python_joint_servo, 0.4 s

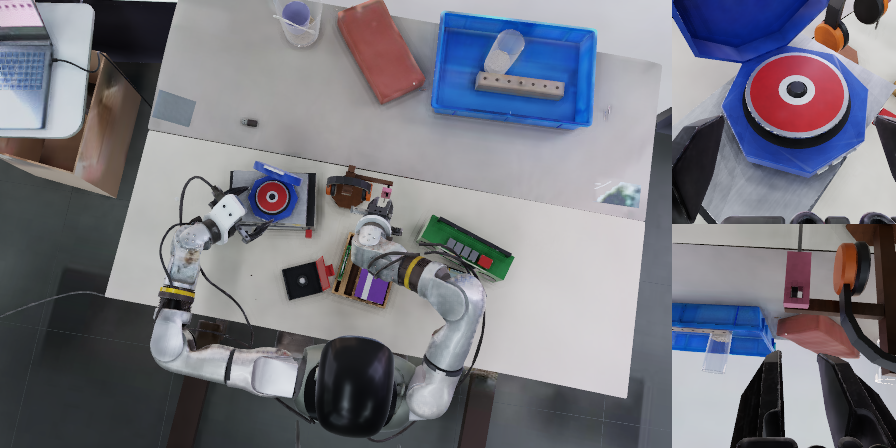R joints -127 -33 115 -7 -12 5 60, 358 -22 173, 70 -14 -70, 9 99 -10, 18. L joints -12 87 -7 2 -64 18 -46, 314 232 154, 62 -61 -50, -70 -71 0, 80. Camera 106 41 1333, 16 2 -99, 14 -99 0
right.servo_j([-2.223, -0.583, 2.012, -0.130, -0.216, 0.093, 1.054])
right.gripper.move(0.018)
left.servo_j([-0.201, 1.513, -0.114, 0.039, -1.115, 0.314, -0.807])
left.gripper.move(0.080)

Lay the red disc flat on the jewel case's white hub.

right.gripper.move(0.019)
left.servo_j([-0.197, 1.513, -0.109, 0.046, -1.119, 0.305, -0.809])
left.gripper.move(0.081)
